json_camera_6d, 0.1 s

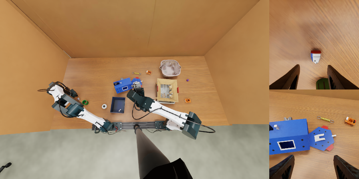R 9 -5 754, -15 -53 84, 98 -18 6, 61. L -561 79 874, 1 36 93, 67 -69 26, 41. Camera 896, 0 -35 -94
{"right": {"position": [0.009, -0.005, 0.754], "rotation": [-0.119, -0.830, -0.545, 0.981, -0.181, 0.063], "gripper": 0.061}, "left": {"position": [-0.561, 0.079, 0.874], "rotation": [-0.740, -0.624, 0.252, 0.673, -0.693, 0.258], "gripper": 0.041}}

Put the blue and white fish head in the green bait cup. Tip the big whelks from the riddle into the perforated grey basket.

{"right": {"position": [0.055, -0.001, 0.756], "rotation": [-0.076, -0.808, -0.585, 0.994, -0.106, 0.017], "gripper": 0.062}, "left": {"position": [-0.559, 0.083, 0.880], "rotation": [-0.747, -0.609, 0.267, 0.664, -0.704, 0.252], "gripper": 0.042}}
